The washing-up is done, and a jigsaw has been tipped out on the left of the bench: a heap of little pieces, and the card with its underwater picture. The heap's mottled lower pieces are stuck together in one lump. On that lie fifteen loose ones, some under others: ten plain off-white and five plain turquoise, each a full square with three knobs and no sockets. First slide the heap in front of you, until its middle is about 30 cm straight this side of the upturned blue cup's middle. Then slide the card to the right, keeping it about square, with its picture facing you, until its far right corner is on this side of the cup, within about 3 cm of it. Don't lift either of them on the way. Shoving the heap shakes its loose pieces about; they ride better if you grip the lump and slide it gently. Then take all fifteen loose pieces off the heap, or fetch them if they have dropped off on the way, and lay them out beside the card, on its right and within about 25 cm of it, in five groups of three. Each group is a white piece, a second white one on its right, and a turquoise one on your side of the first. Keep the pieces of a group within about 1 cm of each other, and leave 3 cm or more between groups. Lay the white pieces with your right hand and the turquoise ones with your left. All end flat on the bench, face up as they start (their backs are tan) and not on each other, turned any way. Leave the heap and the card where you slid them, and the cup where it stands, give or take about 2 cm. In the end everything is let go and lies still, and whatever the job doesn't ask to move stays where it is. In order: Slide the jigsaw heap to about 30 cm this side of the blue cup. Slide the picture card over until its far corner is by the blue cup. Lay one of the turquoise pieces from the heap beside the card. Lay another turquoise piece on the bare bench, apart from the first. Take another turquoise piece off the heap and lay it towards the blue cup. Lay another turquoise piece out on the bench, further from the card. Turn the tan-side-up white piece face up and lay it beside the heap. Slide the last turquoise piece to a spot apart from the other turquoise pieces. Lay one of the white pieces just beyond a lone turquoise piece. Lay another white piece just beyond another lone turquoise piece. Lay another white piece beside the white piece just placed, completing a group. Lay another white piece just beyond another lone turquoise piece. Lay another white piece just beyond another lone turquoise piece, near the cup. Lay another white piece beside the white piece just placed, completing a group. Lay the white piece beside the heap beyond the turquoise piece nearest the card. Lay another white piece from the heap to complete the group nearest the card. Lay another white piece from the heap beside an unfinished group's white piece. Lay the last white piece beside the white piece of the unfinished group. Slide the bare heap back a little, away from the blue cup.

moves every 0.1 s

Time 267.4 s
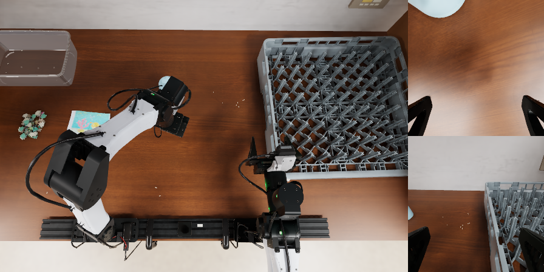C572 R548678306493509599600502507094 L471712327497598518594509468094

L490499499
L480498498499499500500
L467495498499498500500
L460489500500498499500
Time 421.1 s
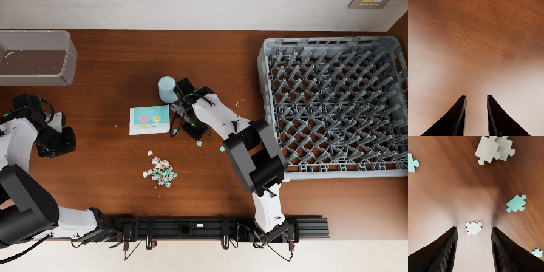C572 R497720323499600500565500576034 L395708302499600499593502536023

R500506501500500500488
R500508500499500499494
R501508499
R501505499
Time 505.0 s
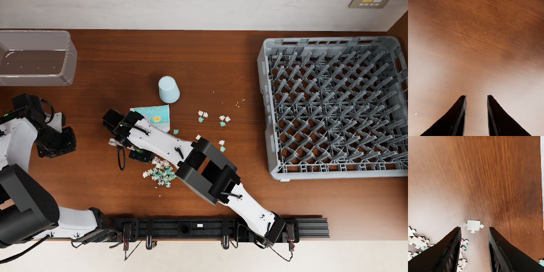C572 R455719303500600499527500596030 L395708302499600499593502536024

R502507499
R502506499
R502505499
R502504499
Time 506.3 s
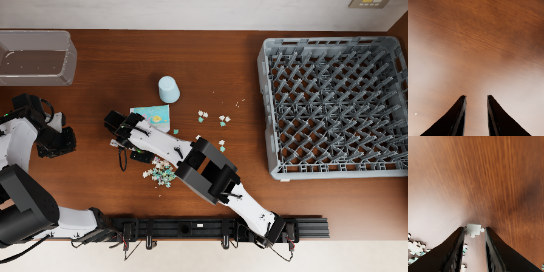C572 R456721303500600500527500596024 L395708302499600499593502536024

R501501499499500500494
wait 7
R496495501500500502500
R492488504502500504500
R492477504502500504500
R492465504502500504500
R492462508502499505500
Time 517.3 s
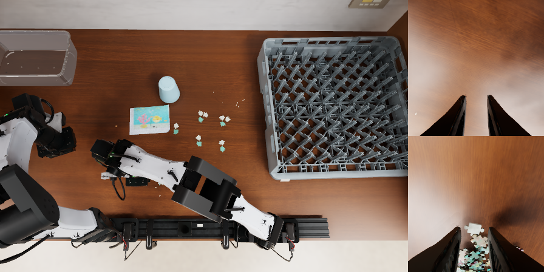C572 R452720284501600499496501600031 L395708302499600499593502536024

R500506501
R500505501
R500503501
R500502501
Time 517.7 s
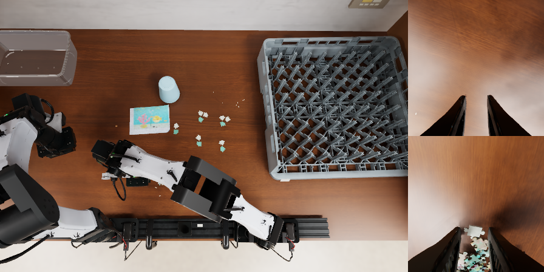C572 R452721284501600499496501600031 L395708302499600499593502536024

R500502501
R499502501
hold
hold
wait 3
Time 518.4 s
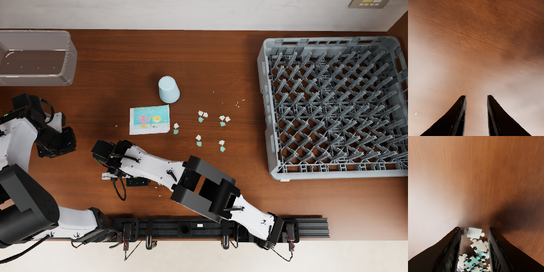C572 R452721284501600499496501600031 L395708302499600499593502536024

R500500500500500500487
R500500500500500500487
R501500500500500500494
hold
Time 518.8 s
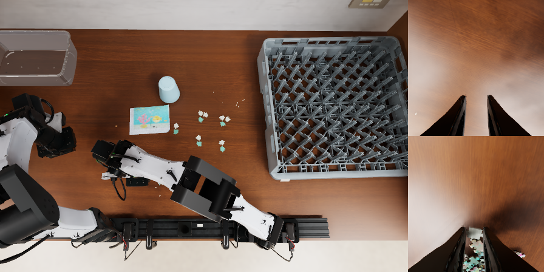C572 R452721284501600499496501600020 L395708302499600499593502536024

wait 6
R499500499
R497499498
R495499498
R493499498
R492499498
R491499498
R492499498
R492499498
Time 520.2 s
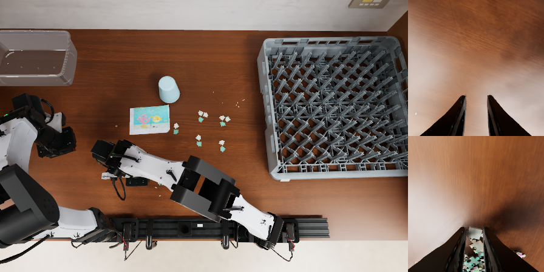C572 R452721284501600499496501600020 L395708302499600499593502536024

R492499498
R494499498
R495499498
R496499499
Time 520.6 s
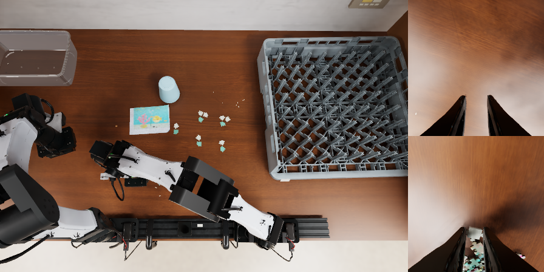C572 R451721284501600499496501600020 L395708302499600499593502536024

R497499499
R497499500
R498499500
hold
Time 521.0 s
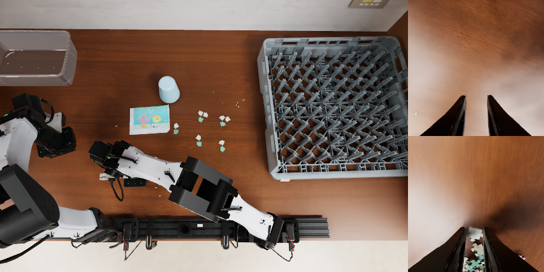C572 R450721284501600499496501600020 L395708302499600499593502536024

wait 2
R494493502500500502500
R490487504501500505500
R491476504502500504500
R495465503502500503500
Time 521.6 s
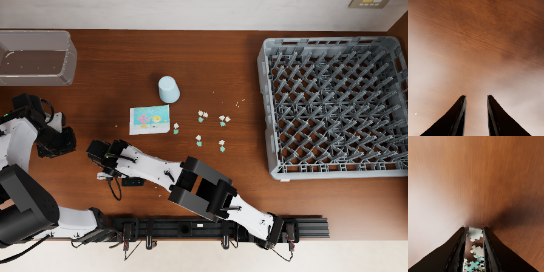C572 R448719284500600499496501600020 L395708302499600499593502536024

R497465507502500503500
R500470511502500504500
R508475520502500503500
R515477528502500503500
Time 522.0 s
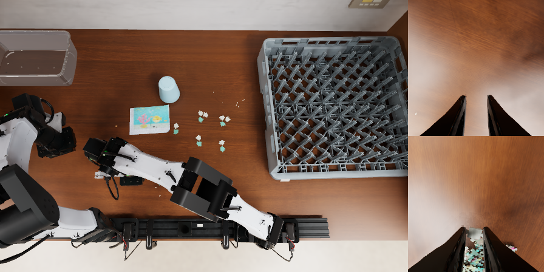C572 R448716284501600498496502600020 L395708302499600499593502536024

R521477539503499504500
R526477545503499503500
R525478536503498503500
R526479534503497502500
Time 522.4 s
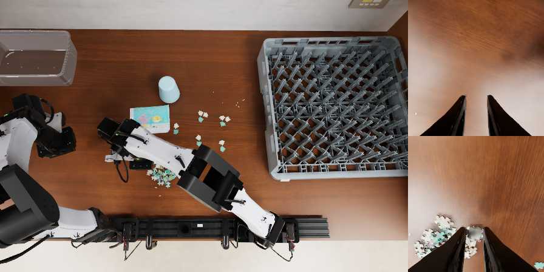C572 R455715296501600498498502600020 L395708302499600499593502536024

R529481534502496502500
R531481538502496502500
R534481541503497502500
R533481540503497502500
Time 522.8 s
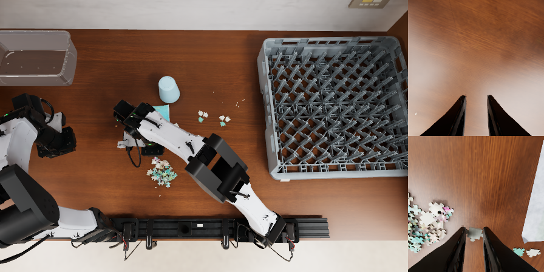C572 R464715308501600497498503600020 L395708302499600499593502536024

R532481537503496501500
R532481538503496501500
R532481539503496501500
R525481535503496502500
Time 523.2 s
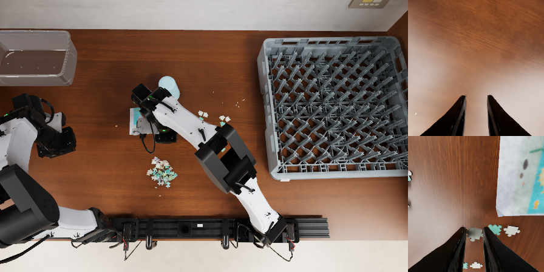C572 R474715318502600496497504600020 L395708302499600499593502536024

R522484534504496502500
R520489530503496501500
R517492523502497500500
R514499518502497499500
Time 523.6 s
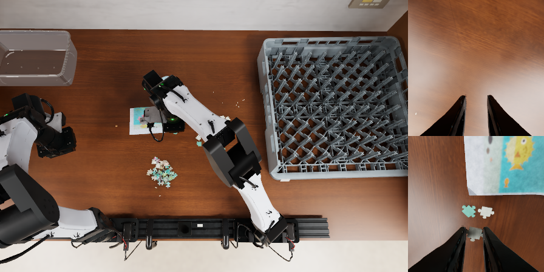C572 R478713325500600498496502600020 L395708302499600499593502536024

R512505513502497499500
R509508510502498499500
R510509508
R512509505
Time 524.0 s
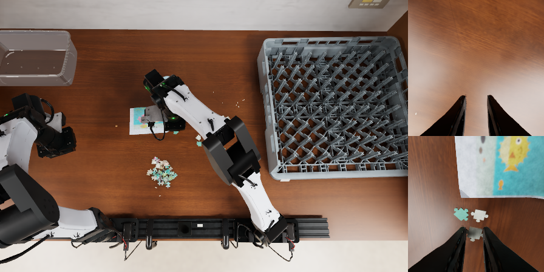C572 R478715327499600499494501600020 L395708302499600499593502536024

R514511502500499497500
R514512502499499497500
R514510502499500497500
R514509502
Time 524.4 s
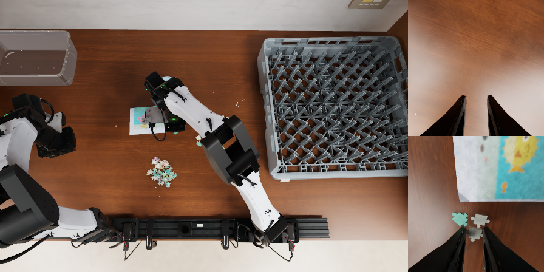C572 R478718327500600499494501600020 L395708302499600499593502536024

R513508502
R513507502
R513507502
R513505502
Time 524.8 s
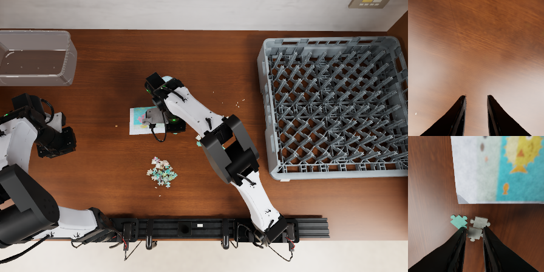C572 R478719327500600499494501600020 L395708302499600499593502536024

R513504502
R513503502
R513503502
R513503502
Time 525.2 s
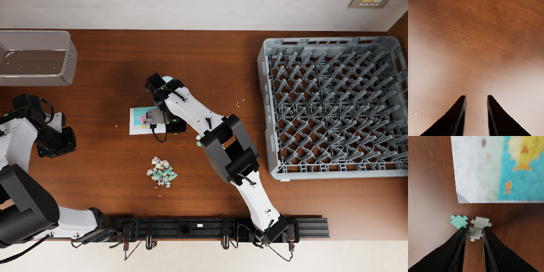C572 R479720327500600498494502600020 L395708302499600499593502536024

R511501503
R506498503
R504497502
R503497501
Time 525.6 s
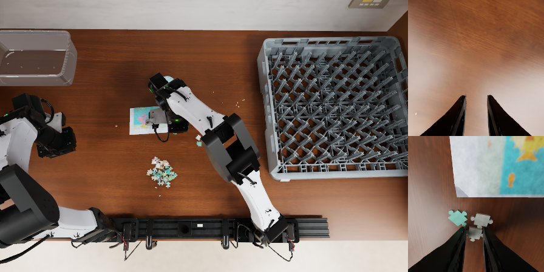C572 R480721327501600497494503600020 L395708302499600499593502536024

R503497501
R503497501
R503497501
R502498501
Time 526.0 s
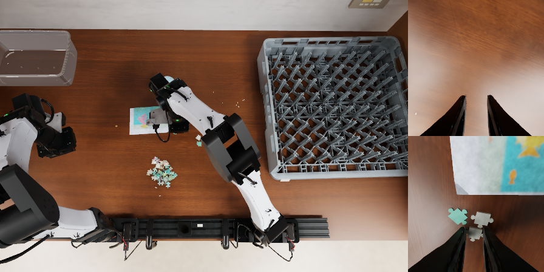C572 R481721327501600497494503600020 L395708302499600499593502536024

R500497501
R498497500
R498497500
R498497500
R498497500
R498497500
R498497500
R498497500
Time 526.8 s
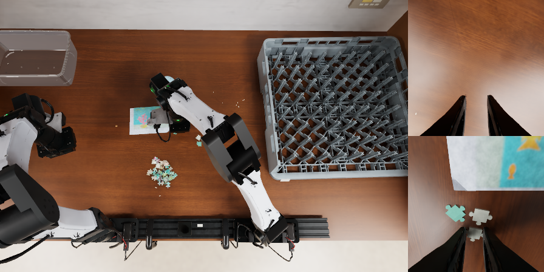C572 R482721327503600498494502600020 L395708302499600499593502536024

R497497500
R498497500
R498497500
R497497500
R498498500
R498498500
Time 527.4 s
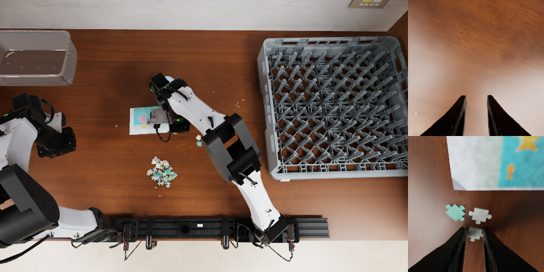C572 R482721327502600498494502600020 L395708302499600499593502536024

R498499500
R497497501501499501506
R496496502501499501506
R494486504502500502500
R492478508504500504500
